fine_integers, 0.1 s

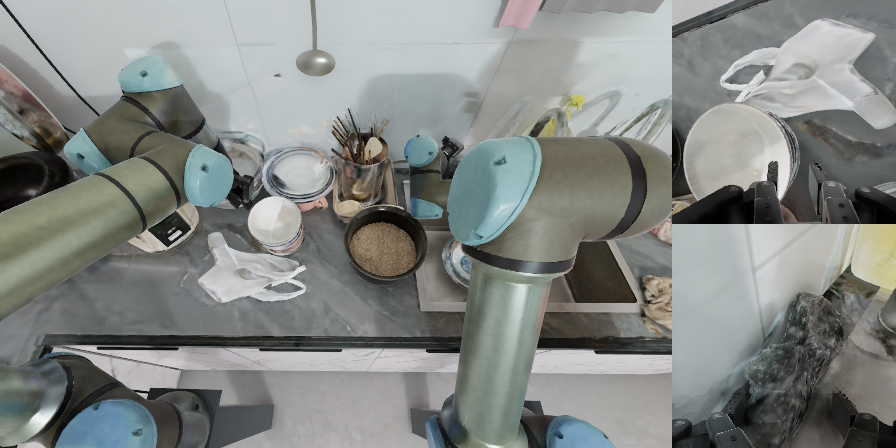R 703 -328 198, 41 -50 -77, -79 -61 -3, 72. L 455 238 384, -6 -18 -98, 25 95 -19, 28. Camera 68 -4 943, 51 3 -86, 3 -100 -2
70258,-32798,19753,24271,-12165,9033,7198,45533,23779,38432,-3926,-30703,2938,2753

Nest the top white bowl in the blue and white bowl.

69972,-32805,20334,24279,-12175,9060,7155,45527,23778,38426,-3922,-30707,2940,2782
